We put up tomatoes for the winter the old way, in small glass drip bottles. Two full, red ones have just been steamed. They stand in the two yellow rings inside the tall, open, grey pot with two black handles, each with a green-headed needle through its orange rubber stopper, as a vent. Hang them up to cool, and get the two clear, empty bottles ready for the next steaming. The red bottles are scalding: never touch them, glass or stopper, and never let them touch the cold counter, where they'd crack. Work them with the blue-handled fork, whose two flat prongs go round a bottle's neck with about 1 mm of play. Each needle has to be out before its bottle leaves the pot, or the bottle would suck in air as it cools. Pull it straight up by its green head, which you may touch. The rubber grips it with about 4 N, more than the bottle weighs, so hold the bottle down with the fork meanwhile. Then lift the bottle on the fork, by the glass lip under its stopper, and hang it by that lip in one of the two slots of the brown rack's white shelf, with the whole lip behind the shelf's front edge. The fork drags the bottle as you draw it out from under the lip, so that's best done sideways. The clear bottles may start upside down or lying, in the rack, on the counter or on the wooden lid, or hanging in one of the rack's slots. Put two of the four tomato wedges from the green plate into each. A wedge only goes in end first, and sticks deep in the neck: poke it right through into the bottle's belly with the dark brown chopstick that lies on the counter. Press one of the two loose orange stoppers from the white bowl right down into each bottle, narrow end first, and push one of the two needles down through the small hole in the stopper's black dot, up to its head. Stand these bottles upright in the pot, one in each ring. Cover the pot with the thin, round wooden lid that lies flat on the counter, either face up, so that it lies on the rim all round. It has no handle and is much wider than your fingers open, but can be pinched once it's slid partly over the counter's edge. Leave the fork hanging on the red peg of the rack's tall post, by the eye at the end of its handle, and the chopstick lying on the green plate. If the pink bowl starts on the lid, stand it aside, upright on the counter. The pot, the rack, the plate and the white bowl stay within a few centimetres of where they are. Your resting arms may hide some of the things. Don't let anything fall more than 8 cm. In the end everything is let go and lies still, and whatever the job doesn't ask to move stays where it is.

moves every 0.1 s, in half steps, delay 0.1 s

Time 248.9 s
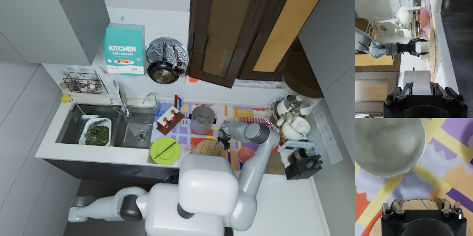C558 R593839390510599507554501416071e601687339 L503823330570500571500600501035e386761270

R467498480502498496500
R463498476
R459498479
R459498477
R459498479
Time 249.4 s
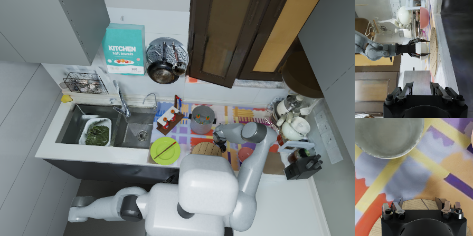C558 R586839385512599508554500416071e598685339 L503823330570500571500600501035e386761270

R461498477
R461498479e506502499
R463498478e510504499
R468500482
R476500485
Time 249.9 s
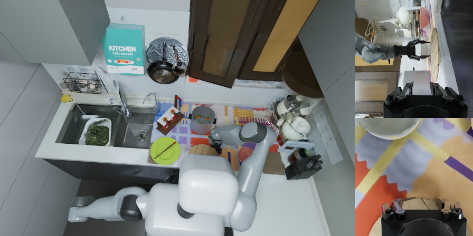C558 R578839380512599508555500416071e598685339 L503823330570500571500600501035e386761270

R485500490
R485500492
R485498494e510506499
R483498492e512508499
R485500492
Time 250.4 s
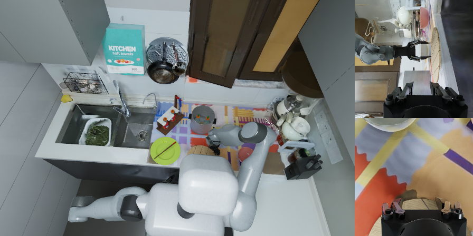C558 R575839379512599508555500416071e598685339 L503823330570500571500600501035e386761270

R489500491
R489500493
R487500493
R489500495
R492500497
